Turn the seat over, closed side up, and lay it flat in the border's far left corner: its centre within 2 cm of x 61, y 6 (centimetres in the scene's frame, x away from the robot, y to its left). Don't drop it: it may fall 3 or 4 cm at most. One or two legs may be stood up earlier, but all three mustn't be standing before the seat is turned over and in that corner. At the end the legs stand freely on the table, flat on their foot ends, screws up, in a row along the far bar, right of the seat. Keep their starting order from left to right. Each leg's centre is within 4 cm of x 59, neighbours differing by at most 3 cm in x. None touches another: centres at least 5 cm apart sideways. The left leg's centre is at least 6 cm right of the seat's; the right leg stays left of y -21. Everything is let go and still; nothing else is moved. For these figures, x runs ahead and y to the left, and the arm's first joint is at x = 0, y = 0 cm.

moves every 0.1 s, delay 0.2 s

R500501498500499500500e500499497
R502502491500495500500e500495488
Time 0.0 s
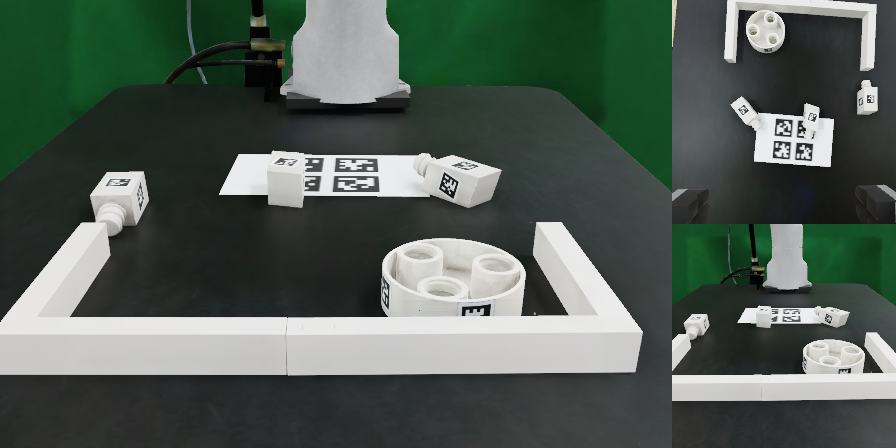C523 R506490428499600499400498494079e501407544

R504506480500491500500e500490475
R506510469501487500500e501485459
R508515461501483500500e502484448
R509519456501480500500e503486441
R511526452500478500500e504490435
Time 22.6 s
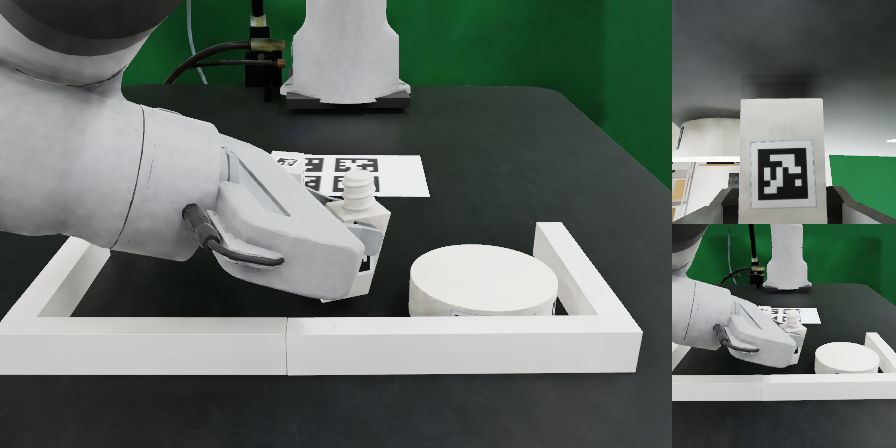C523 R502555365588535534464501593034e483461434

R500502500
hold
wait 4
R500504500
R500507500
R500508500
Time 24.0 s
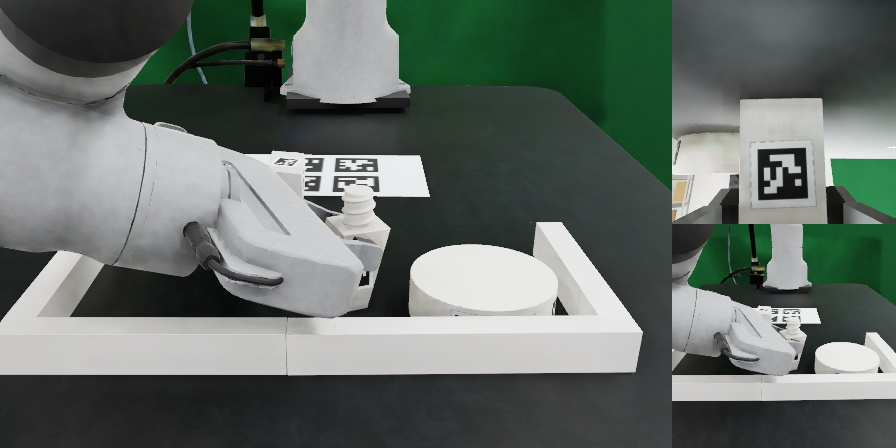C523 R502558365588535533465500593043e482463434

R492492498496497503500
R490486499492495505500
R488477501489492508500
R487475505487491510500
R485478511486490510500
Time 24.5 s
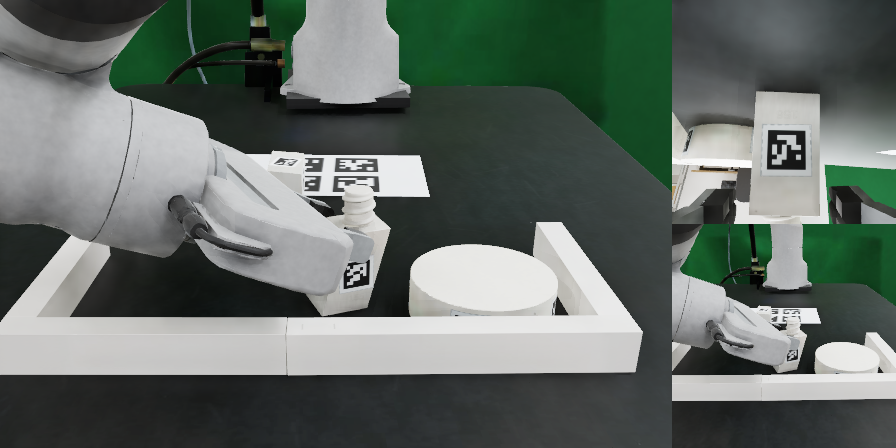C523 R500556363585540535461504592050e482461434

R486479516486491510500
R488483523487491510510
R489486526486491510510
R492490529486490510508
R492493530486491510500
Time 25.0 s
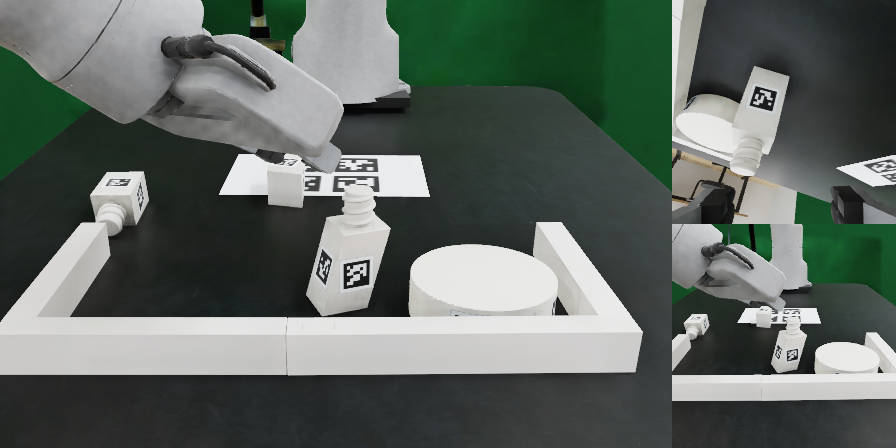C523 R492544368570562535444517581052e488442441

R494496532487491510500
R494497533486491509500
R495499532486491509500
R495500532486491510500
R497502532486491510500
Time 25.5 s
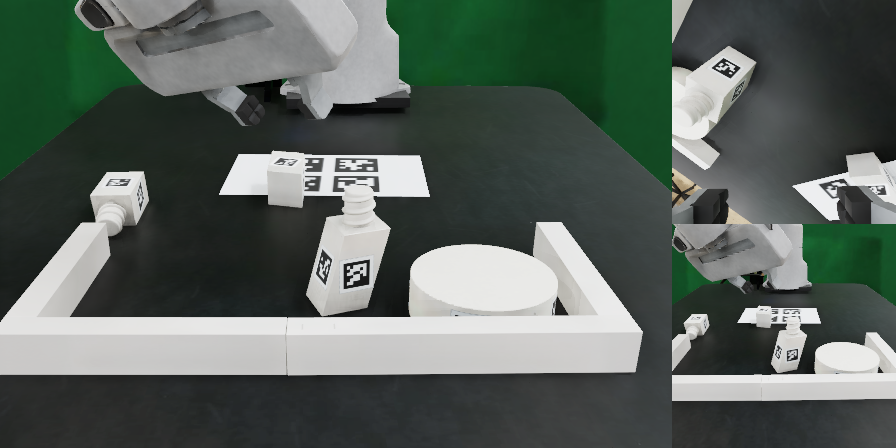C523 R488540384550582527426525563059e495421457

R498504532486491510500
R497505533486491510500
R497506532486491510500
R498506531486491509500
R499508531486491509500
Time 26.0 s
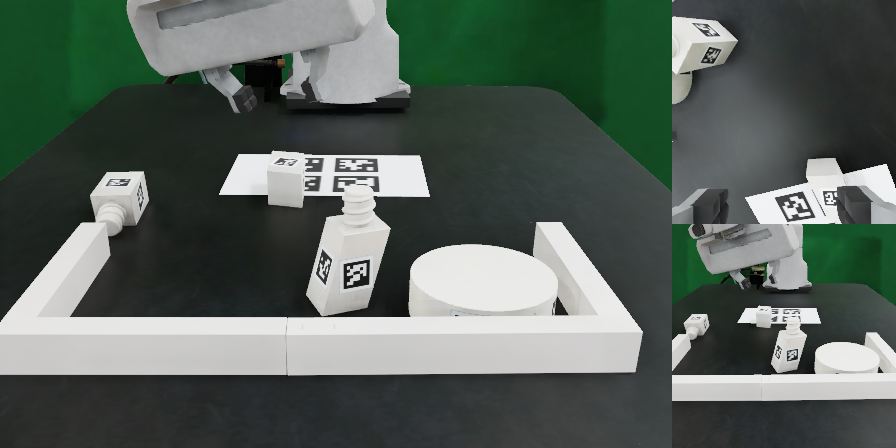C523 R487542399531594511413523543059e499410472

R500510530486491509500
R500511530486491510500
R500512528486491510500
R500512525487492509500
R501509516491495505500
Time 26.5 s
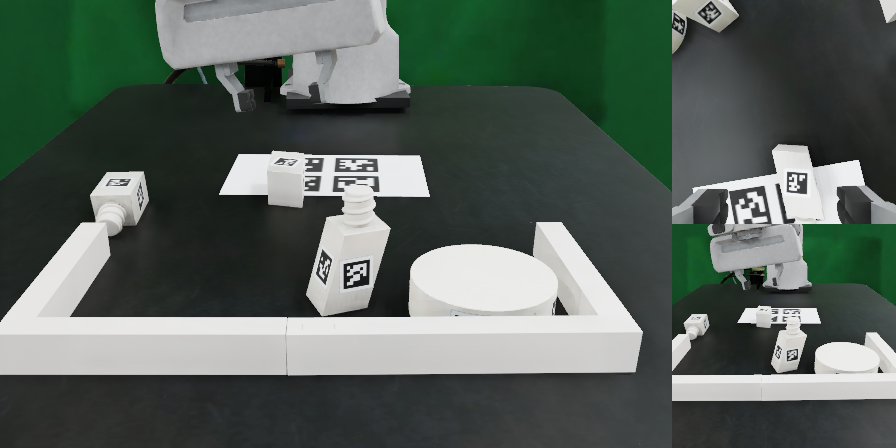C523 R486546413515599493404516523059e500406481

R500510511493496504500
R499511508493496504500
R499512510493496504500
R501511509493496504500
R501509508494496504500e504507486
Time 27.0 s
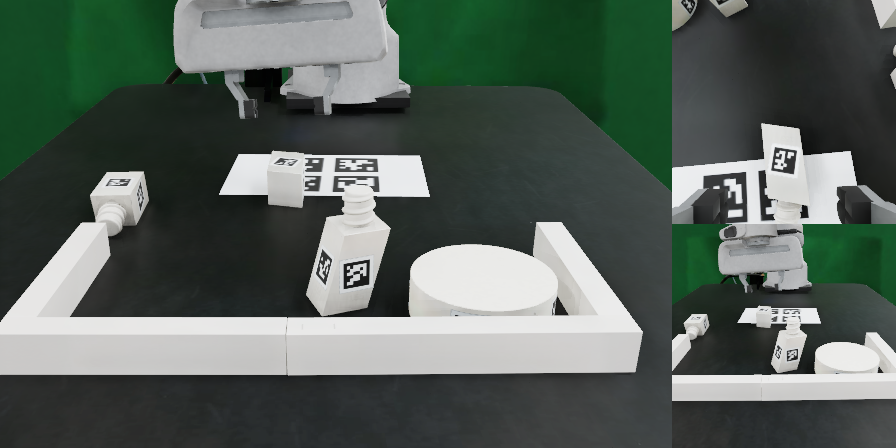C523 R486551421505597478401508511059e503407477

R501509506494496504500e508506488
R502509502494497504500
R499509500495497504500
R498508500496497503500
R499506500496498502500
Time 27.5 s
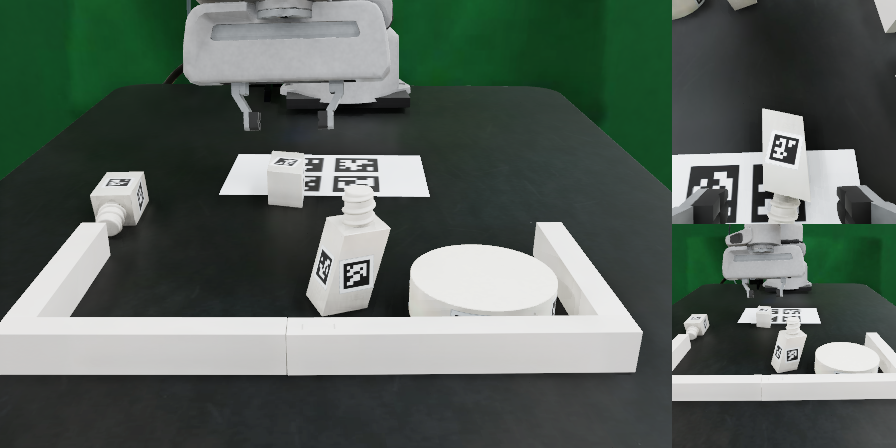C523 R486555424501595470400503504059e505410471

R500503500
hold
hold
hold
hold
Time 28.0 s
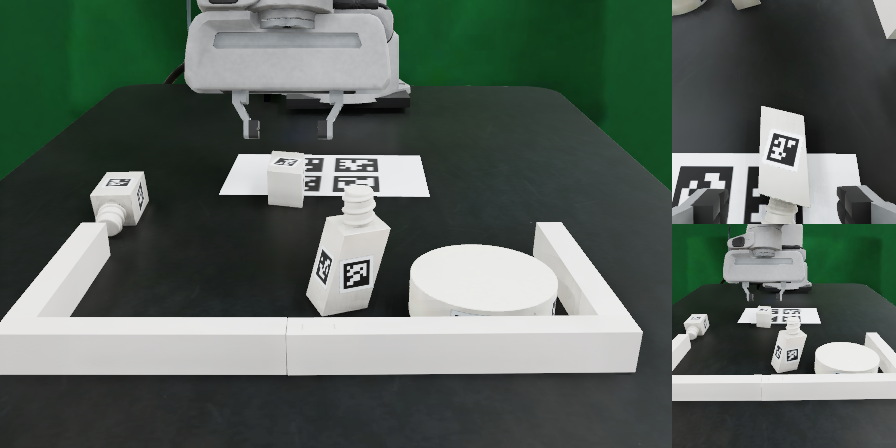C523 R486557424500594466400500502059e507412469

R500508497
R500516495
R500522493
R499521492
R499514493
R499509496
R500504498500499500466
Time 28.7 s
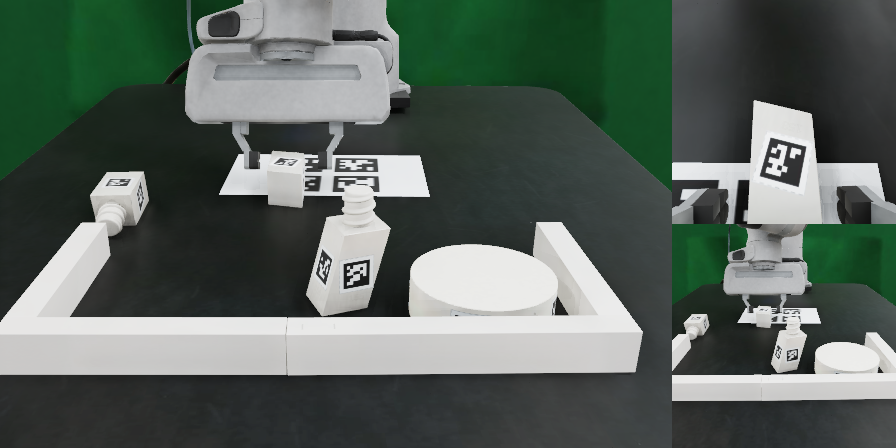C523 R486565421500594466400500502059e510417462

R500501499500499500466
R500500499500500500479e505500500
R500500500500500500493e505500500
R501500500500500500493
R500500501500500500493
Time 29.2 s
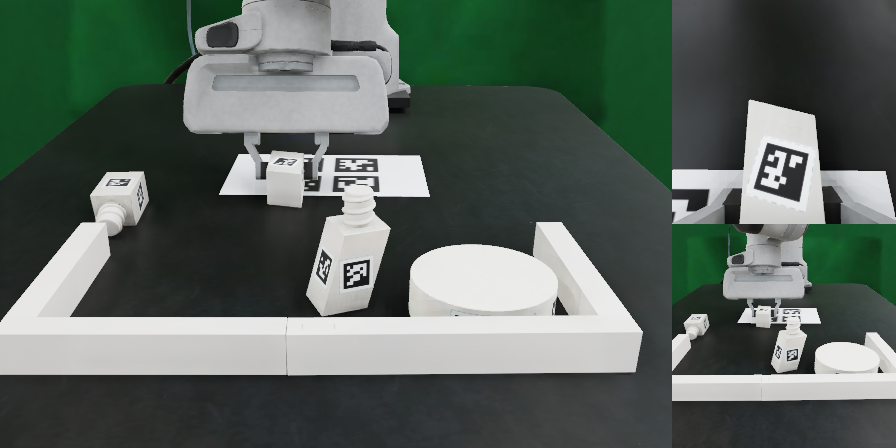C523 R486567420500594466400500501033e510419460

R499495496501504496490
R500489492503507492490
R500487486504510488490
R499489484505512486490
R501495486506512485490
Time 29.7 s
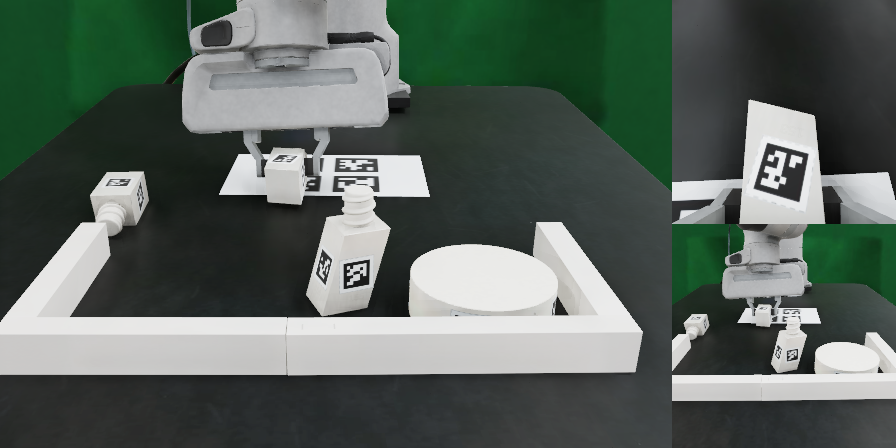C523 R486564418505595468401508509033e507417461

R501495486506511486490
R502493484505511486490
R502493485505512486490
R501495485505512486490
R500495484505512486490
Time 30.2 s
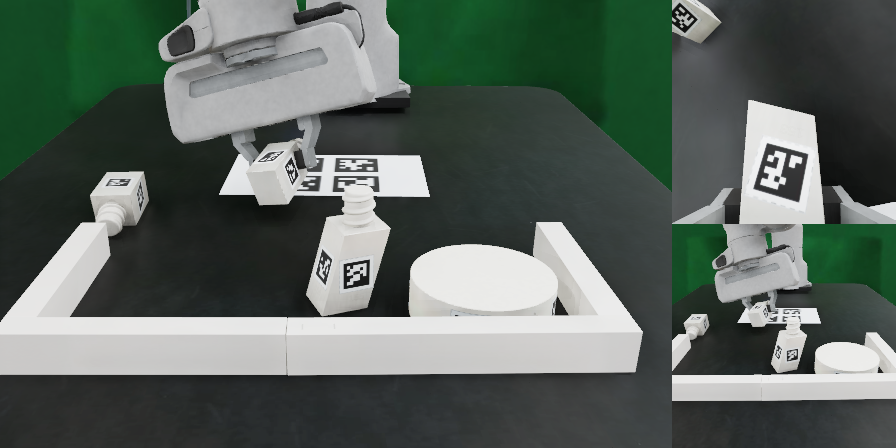C523 R486561410523593472410531532033e496415464

R500495483505511485490
R500496484505511486490
R500497484505512486490
R500498483505512486490
R500497482505512486490
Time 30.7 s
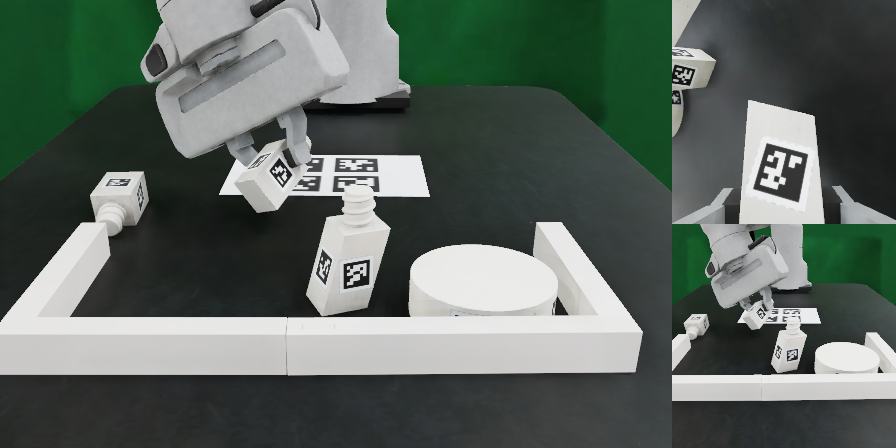C523 R486559402541587473431549553033e491415465

R499497483505512486490
R501498483505511486490
R501498483505511486490
R499498482505512486490
R500498483505512486490
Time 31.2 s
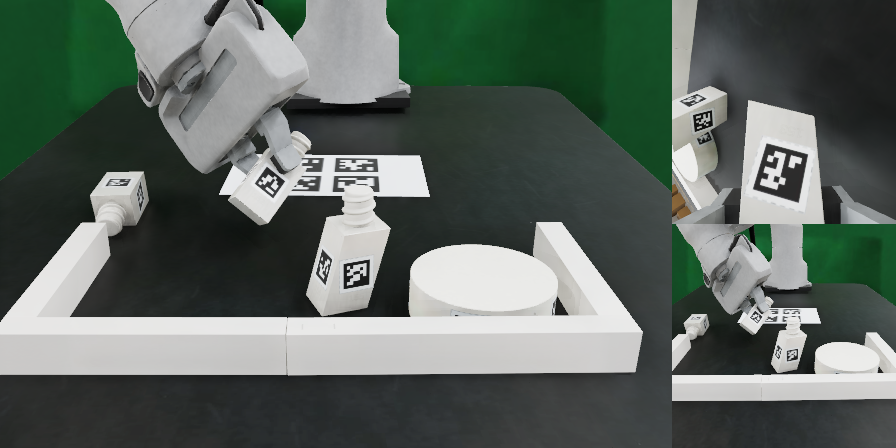C523 R486557394554578469456558569033e488418462

R500498482505512486490
R500499483505512486490
R500498482504512486490
R500498482504512486490
R501499482505512486490
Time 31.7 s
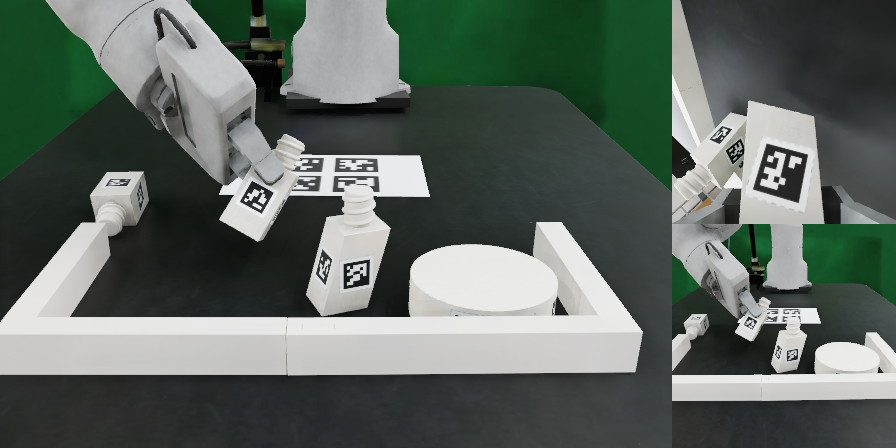C523 R486556385566564461492558581033e482422458

R501499482505512486490
R501499482505512486490
R500499482504512486490
R500500482505511486490
R500501482505512486490
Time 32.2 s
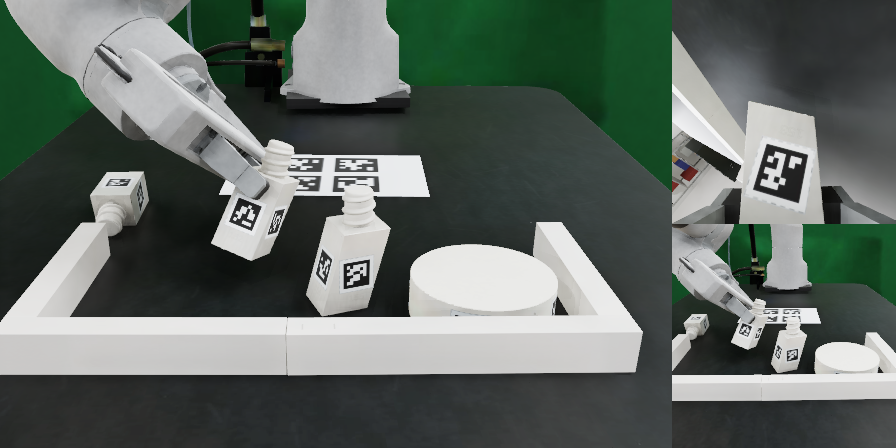C523 R486554376571550450525549584033e478427455

R501500489503507492490
R501500491502506494490
R502500491503506492490
R501501488503507491490
R500503493502504495490
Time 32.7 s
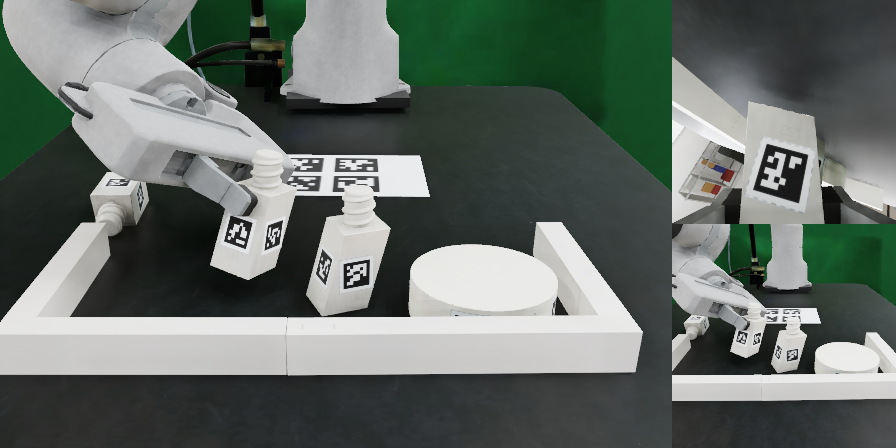C523 R485554369570540441546537581033e475431453

R500502494501503497490
R501501494501503496490
R502503493502504495490
R501505493502504495490
R501503494501503497490
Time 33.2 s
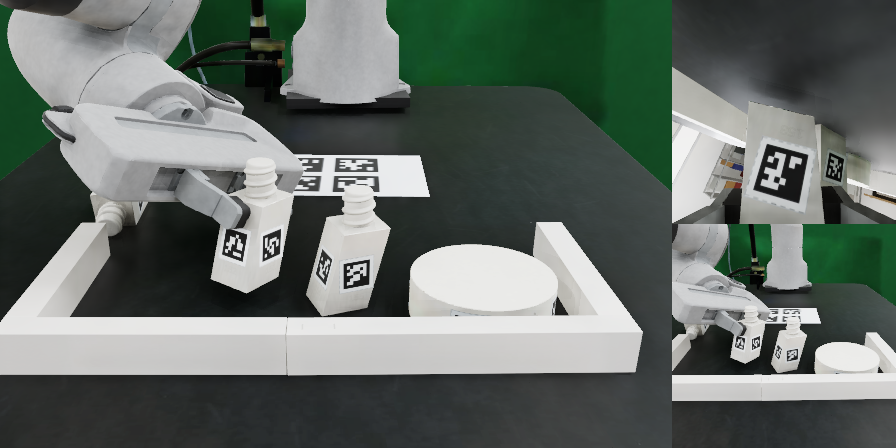C523 R485555365569535436556530577033e474433451

R501501497
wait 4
R501505500
R501508500
R500509500
R500506499
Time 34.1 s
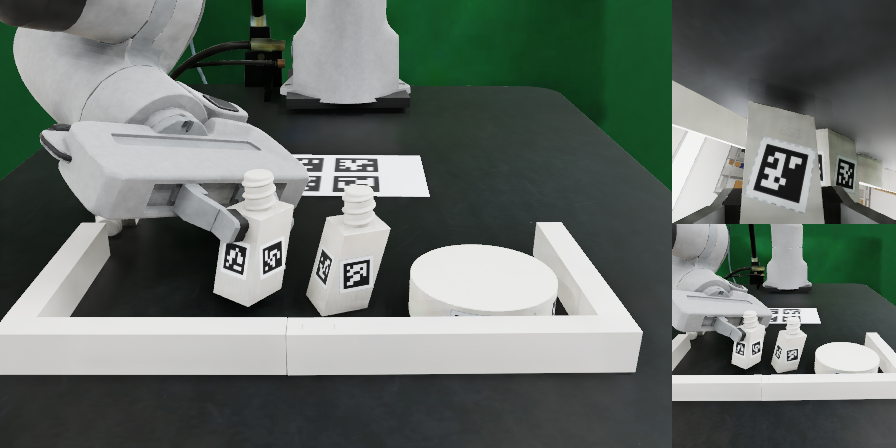C523 R485557364568533435560527576033e473435450

R500502499500500500518
R500501499500500500517
R499500501500500500516
R497499502
R493497506500494502500
